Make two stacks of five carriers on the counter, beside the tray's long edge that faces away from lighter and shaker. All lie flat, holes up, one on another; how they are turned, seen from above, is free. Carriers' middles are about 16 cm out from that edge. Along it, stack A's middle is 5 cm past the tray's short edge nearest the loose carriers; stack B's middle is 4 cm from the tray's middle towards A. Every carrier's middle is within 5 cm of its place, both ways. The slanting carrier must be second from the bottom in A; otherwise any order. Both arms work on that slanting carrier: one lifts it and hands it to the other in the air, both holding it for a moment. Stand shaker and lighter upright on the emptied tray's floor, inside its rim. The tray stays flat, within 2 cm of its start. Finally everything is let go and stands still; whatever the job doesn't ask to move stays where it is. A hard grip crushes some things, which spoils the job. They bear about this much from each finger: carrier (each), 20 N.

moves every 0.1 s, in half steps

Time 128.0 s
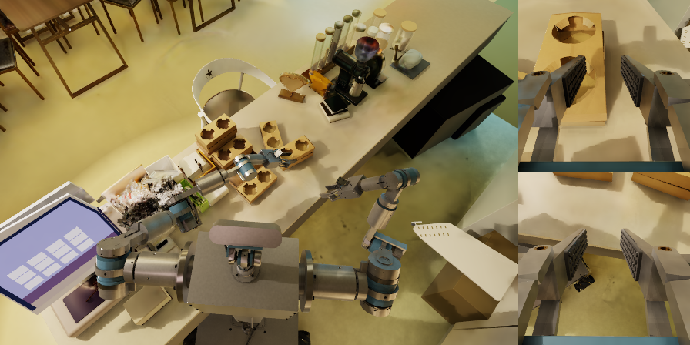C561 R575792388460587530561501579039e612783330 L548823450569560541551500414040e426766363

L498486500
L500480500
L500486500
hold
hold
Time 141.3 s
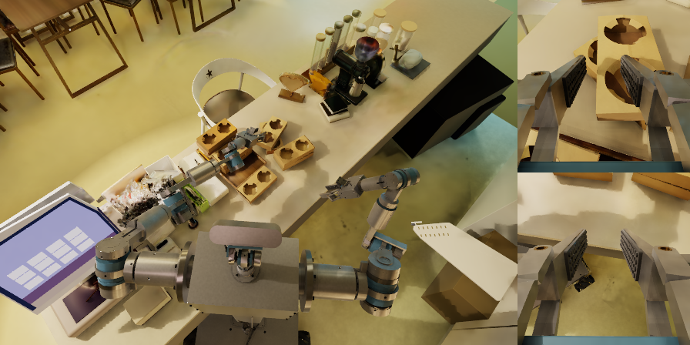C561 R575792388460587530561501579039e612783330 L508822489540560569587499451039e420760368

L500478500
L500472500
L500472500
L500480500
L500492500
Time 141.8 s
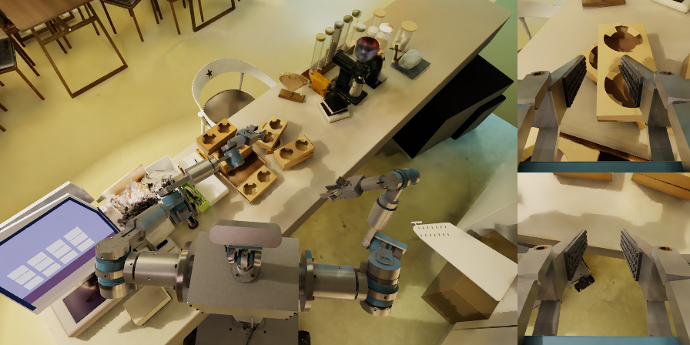C561 R575792388460587530561501579039e612783330 L508817489540560569587499451039e419759369

hold
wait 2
L496498502e498500500
L488494507500500502500e498500500
L479488512e498502500
L467482516500498504500e496502500
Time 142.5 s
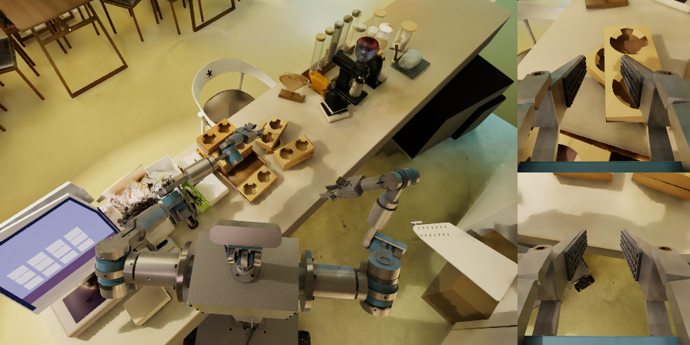C561 R575792388460587530561501579039e612783330 L505815491539561569587501451039e418759369

L455480521500496506500e496500500
L444478524498496506500e494500500
L436476525496498504500e494502498
L429476523496498504500e494502498
L423478520494498506500e494502498
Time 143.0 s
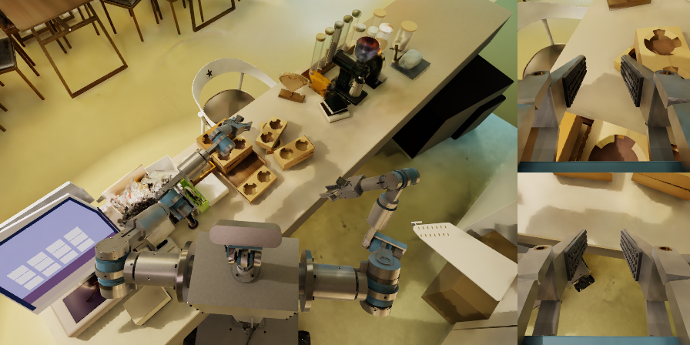C561 R575792388460587530561501579039e612783330 L488810497533564569588506452039e416760369

L419480516494500506500e494502498
L417484510492502505500e494504496
L414488502492504503500e494506496
L414490496492506501500e494508494
L417496490492508501500e496506494
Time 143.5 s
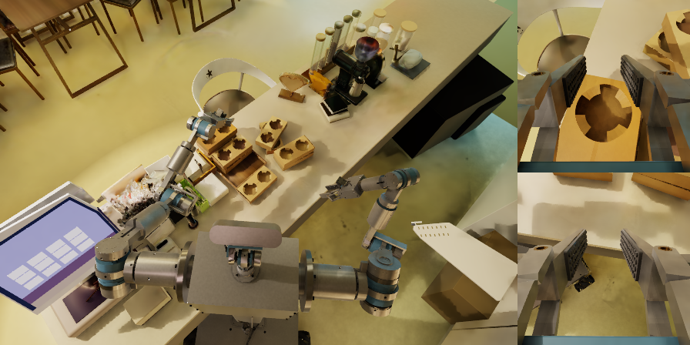C561 R575792388460587530561501579039e612783330 L464806499533570563585507447039e415761368

L423498484494508498500e498506494
L426500479494510496500e500506494
L432504473494512496500e500504494
L440504470496512494500e500506494
L446504468500514494500e502506494
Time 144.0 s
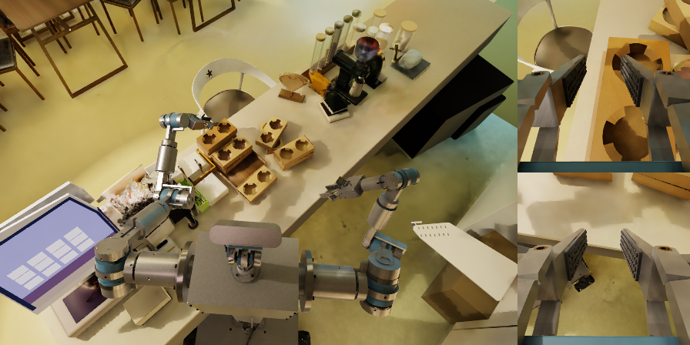C561 R575792388460587530561501579039e612783330 L446807492542571556578504437039e414762366

L453506465500514494500e504506494
L461506465499512492500e504504494
L468504468501510492500e506504494
L474504470503510492500e506504494
L480504473504508494500e504502496
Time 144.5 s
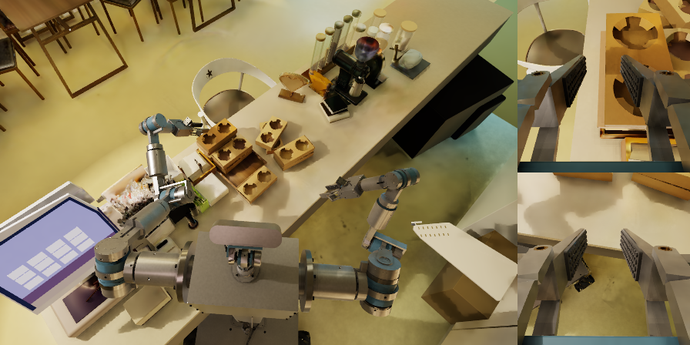C561 R575792388460587530561501579039e612783330 L436808484552568552570501429039e415763365

L484502479502506496500e504502498
L491502485502506496500e502500500
L493500492e502500500
L498500496e502502498
hold
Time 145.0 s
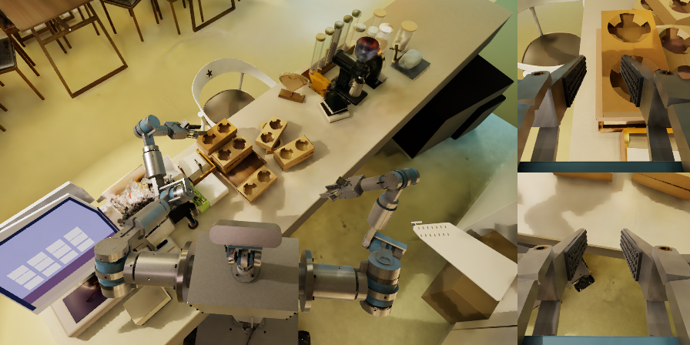C561 R575792388460587530561501579039e612783330 L435808481555566551568500427039e416763365

hold
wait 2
L504512500
L506522500502498500500
L508524499
L506524500
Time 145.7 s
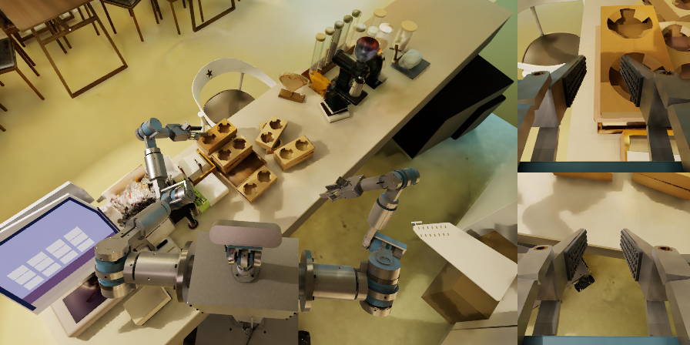C561 R575792388460587530561501579039e612783330 L435811481555565553569501427039e417765363

L502522502e485520491
L502520502e481522489
L502520500
L502516502
L500514502
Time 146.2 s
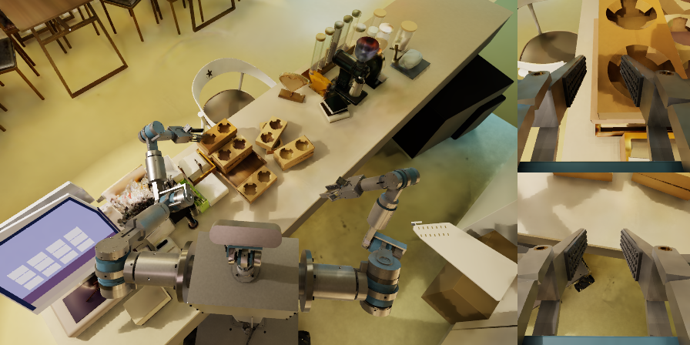C561 R575792388460587530561501579039e612783330 L437816481555565553569501427039e414768362

L500512502
L500506500500498500495e488512495
L500500500500498500495e488512495
L500502500500500500492
L500502500500500500492
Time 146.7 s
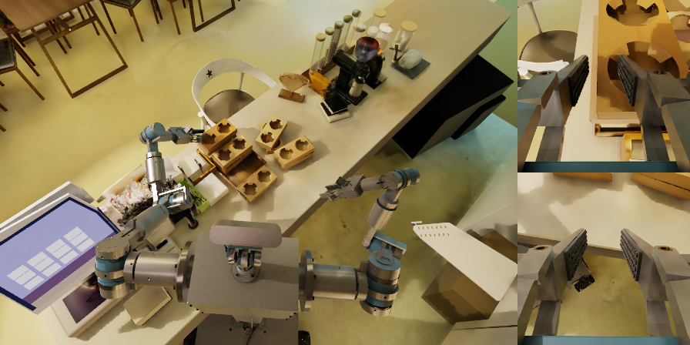C561 R575792388460587530561501579039e612783330 L437817481555565553569501428032e412770361

L498500500500500500492
L500500500500500500492
L500500500500500500492
L500500500500500500492
L500500500500500500492
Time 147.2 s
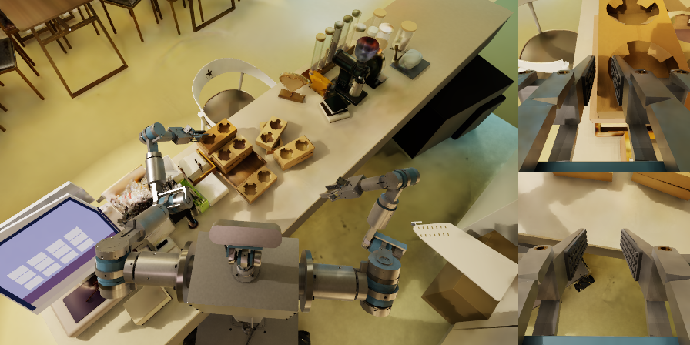C561 R575792388460587530561501579039e612783330 L437818481555565553569501428017e412770361

L500500500500500500492
L500500500500500500494
hold
hold
hold
L500488500
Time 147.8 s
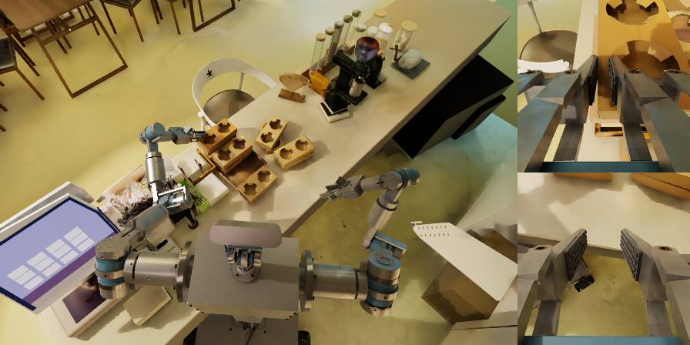C561 R575792388460587530561501579039e612783330 L437817481555565553569501428012e412770361

L500476500
L500472500
L500474500
L500488500e488504501
Le486506499
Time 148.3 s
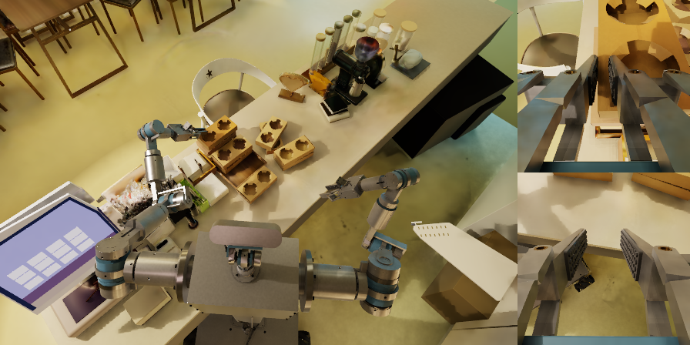C561 R575792388460587530561501579039e612783330 L437812481555565553569501428012e412769362

hold
hold
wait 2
L506500502e500498502
L527498506498500502500e504496504
L551496512e506494506
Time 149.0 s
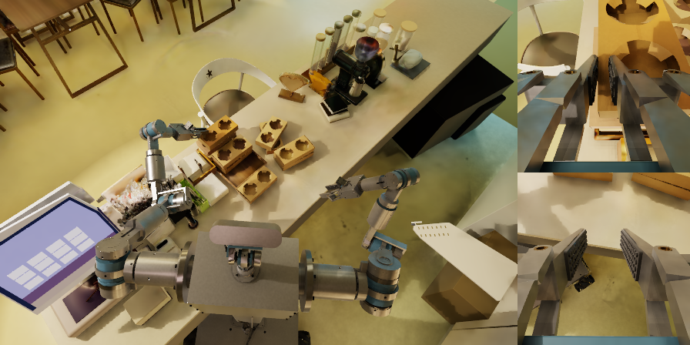C561 R575792388460587530561501579039e612783330 L438812482554566553569501428012e411769362

L577496514496500502500e510492505
L597496515e513490507
L617498514498500504500e517488507
L633498508e521486509
L646500500498502504500e525482510
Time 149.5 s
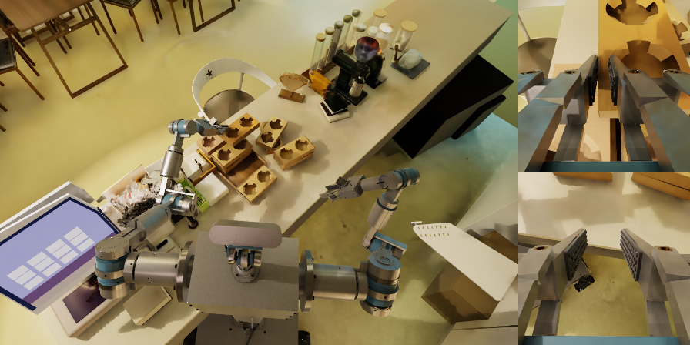C561 R575792388460587530561501579039e612783330 L470811485552568551570499429012e416766364

L652502489e525480510
L655504481e529484506
L652506473e530484506
L648510463504502500500e530486504
L637510458e530488500
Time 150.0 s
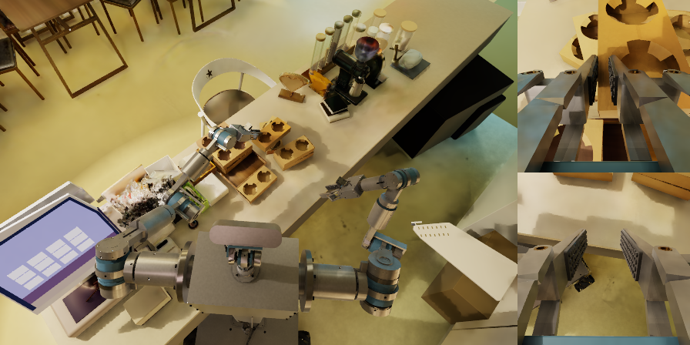C561 R575792388460587530561501579039e612783330 L510813479552568551570500429012e423761366

L625512455504504500500e530486502
L609514454504504498500e526488500
L591512457504504498500e522490498
L574510463504504498500e520492499
L552508472e514494499
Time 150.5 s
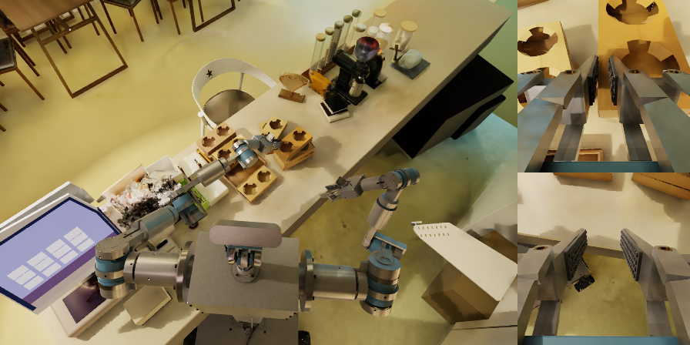C561 R575792388460587530561501579039e612783330 L535816468555566551568500427012e430758366

L529504484e508496499
L510502493e504500500
hold
hold
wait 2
L500512500502502500500
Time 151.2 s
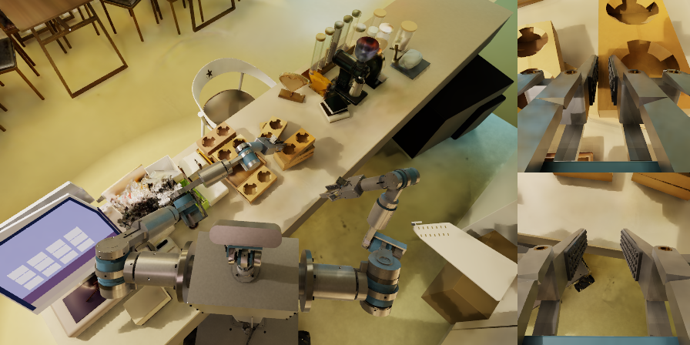C561 R575792388460587530561501579039e612783330 L537817466555566551568500427012e431758366

L500524498
L500518498
L500510500e493490509
L500508500e493490511
L498508502500500500510
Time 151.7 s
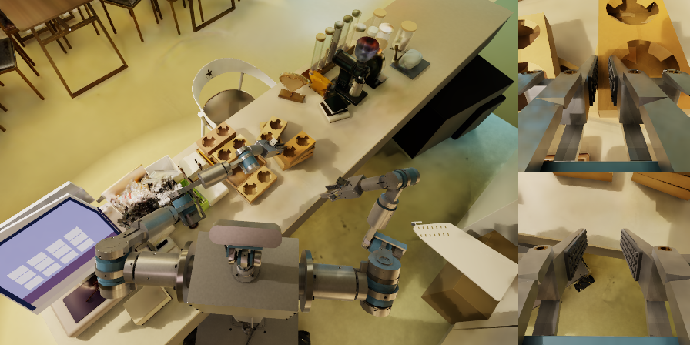C561 R575792388460587530561501579039e612783330 L538821465556565551567500426011e430758366

L500510500500500500510
L500506500500500500527
L498502500500500500522
L500500500500500500514
hold
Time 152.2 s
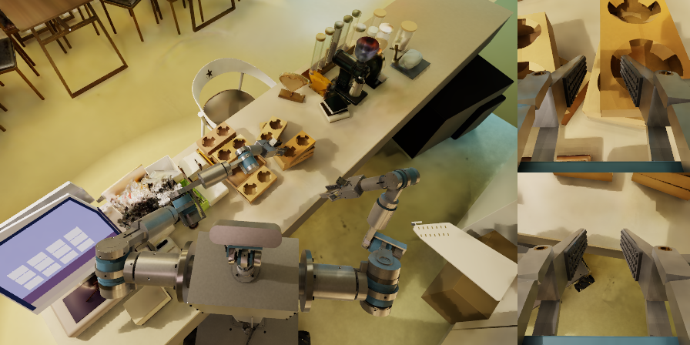C561 R575792388460587530561501579039e612783330 L537822466556565551568500426039e430758366

hold
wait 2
L498488498
L496478496
L498472496
L496474498
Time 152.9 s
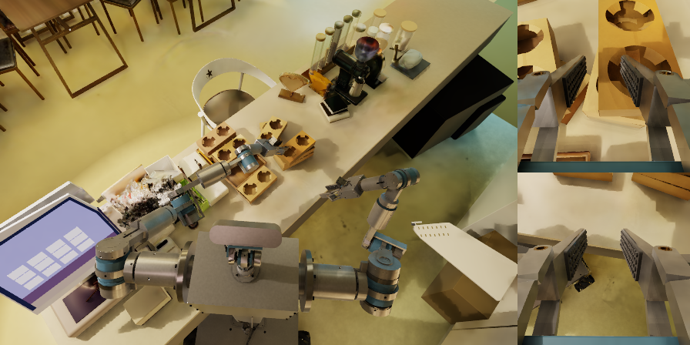C561 R575792388460587530561501579039e612783330 L537818465556565551567500426039e428758366

L496474496
L496482498
L498484500
L500480500
L500486500
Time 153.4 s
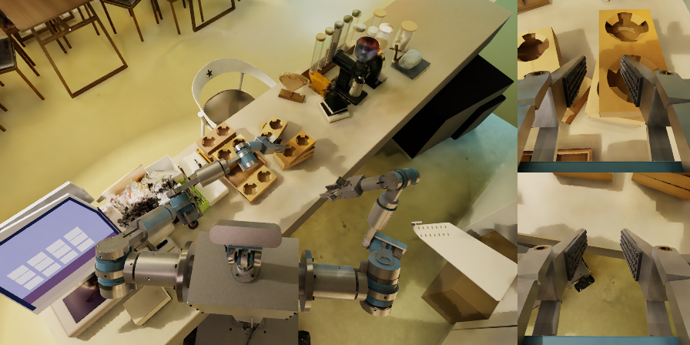C561 R575792388460587530561501579039e612783330 L537813465556565551567500426039e427758367

hold
hold
hold
L496498502e500500500
L487492513e498498502
L476482528504498502500e496496502
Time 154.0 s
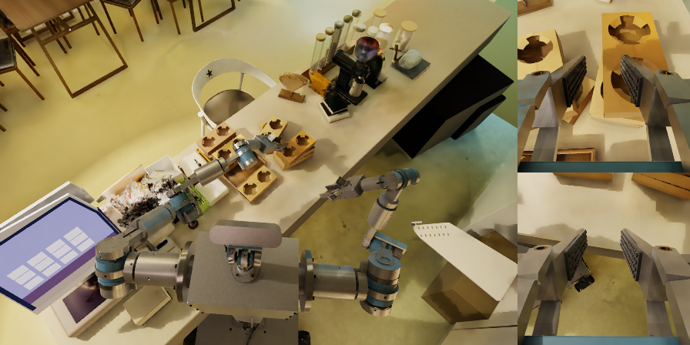C561 R575792388460587530561501579039e612783330 L535811466556565552567501426039e426758367

L463472543506496502500e494496502
L448468552506496502500e492498503
L434462559506494502500e492496503
L421460566506494504500e492494505
L409458571506492504500e492492505
